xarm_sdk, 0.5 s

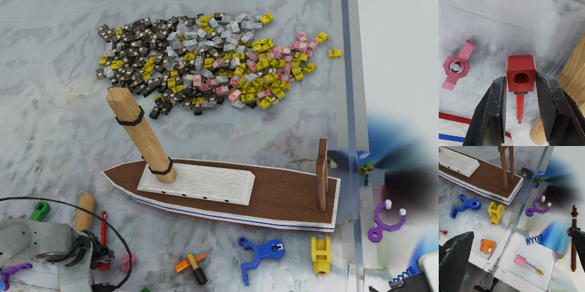R 163 -277 210, 74 33 -58, 38 -93 -4, 82. L 231 207 8, 21 6 -98, -26 97 0, 22. Camera 0 -198 717, 53 25 -81, 14 -97 -21
right.set_servo_cartesian([163.5, -277.0, 209.8, -176.5, -54.2, 19.3])
right.set_gripper_position(850)
left.set_servo_cartesian([230.8, 206.7, 8.2, 179.8, 12.8, -165.1])
left.set_gripper_position(228)

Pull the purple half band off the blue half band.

right.set_servo_cartesian([163.5, -277.1, 209.9, -176.6, -54.2, 19.4])
left.set_servo_cartesian([232.0, 207.6, 4.6, 179.8, 12.8, -165.3])
left.set_gripper_position(0)
